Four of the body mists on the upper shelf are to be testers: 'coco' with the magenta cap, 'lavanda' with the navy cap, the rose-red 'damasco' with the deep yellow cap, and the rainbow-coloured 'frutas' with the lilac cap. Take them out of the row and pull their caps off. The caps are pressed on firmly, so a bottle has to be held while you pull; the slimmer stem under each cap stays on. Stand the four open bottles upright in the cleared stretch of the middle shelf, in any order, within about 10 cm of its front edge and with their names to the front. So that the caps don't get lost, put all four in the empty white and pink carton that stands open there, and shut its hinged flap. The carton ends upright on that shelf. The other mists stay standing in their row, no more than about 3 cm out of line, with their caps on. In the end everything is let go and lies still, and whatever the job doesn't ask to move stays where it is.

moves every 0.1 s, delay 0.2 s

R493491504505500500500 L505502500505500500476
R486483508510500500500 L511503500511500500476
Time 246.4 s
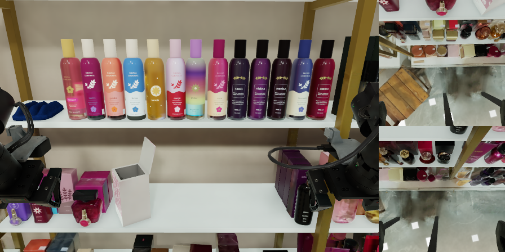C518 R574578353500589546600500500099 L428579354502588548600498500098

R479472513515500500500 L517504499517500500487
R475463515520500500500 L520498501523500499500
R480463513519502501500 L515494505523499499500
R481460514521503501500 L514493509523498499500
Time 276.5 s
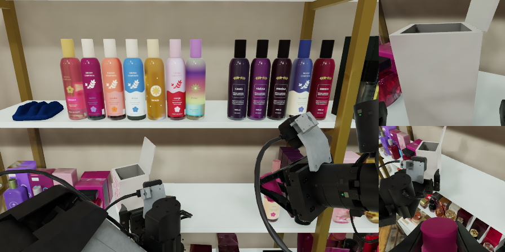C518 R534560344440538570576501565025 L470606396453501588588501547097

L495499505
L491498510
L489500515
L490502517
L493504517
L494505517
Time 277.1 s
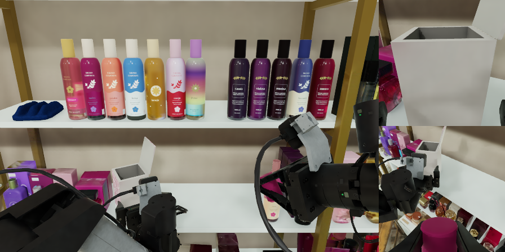C518 R534560344440538570576501565025 L467606400451501587587500549097

L492505521
L490505524
L491505523499501501500
L492504521
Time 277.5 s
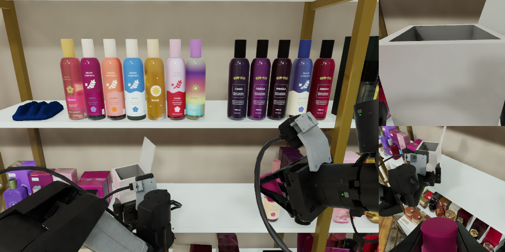C518 R534560344440538570576501565025 L463607406451501587587500549097

L498503513
L501502506
L502502501500501501473
L503501500500501500473
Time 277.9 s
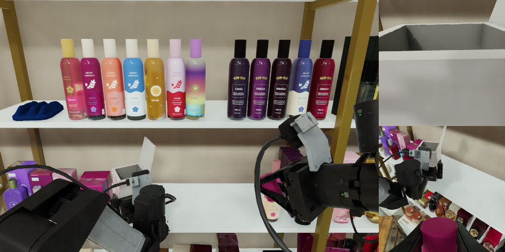C518 R534560344440538570576501565025 L460608412451501587587500549097

L502501500500500500485
L501501499500500500489
L501501499500500500489
L501501499500500500489
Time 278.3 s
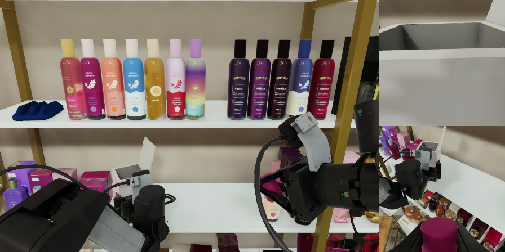C518 R534560344440538570576501565025 L461608412452501588588500548082

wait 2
L500494500
L500487500
L500480500
L500473500
L504469488
L507464476
L512464464503502502490
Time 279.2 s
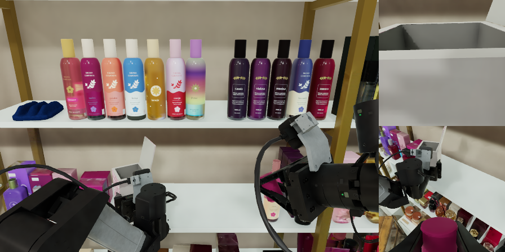C518 R534560344440538570576501565025 L461608412451503587587502549082

L515464455505504503490
L515463454508505504490
L513464461509508508490
L511464468511511511490
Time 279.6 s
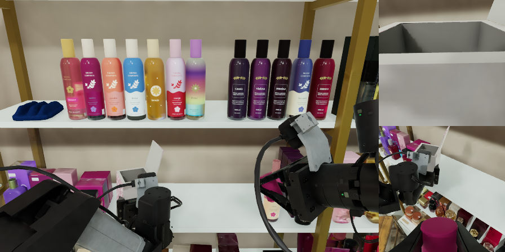C518 R534560344440538570576501565025 L466607403455506589589509544082

L511464473511515513490
L514465474511518515490
L517465475511520517490
L520466475511521517490
